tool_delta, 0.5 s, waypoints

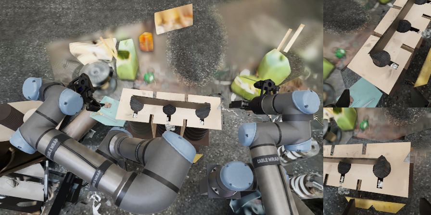R 344 785 402, -34 86 38, 93 35 2, 88. L -297 773 451, 40 83 38, 46 17 -87, 87. Camera 1061, -1 89 46, 100 1 0

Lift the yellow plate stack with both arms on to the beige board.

R433513560529490508500 L472547555488527567501
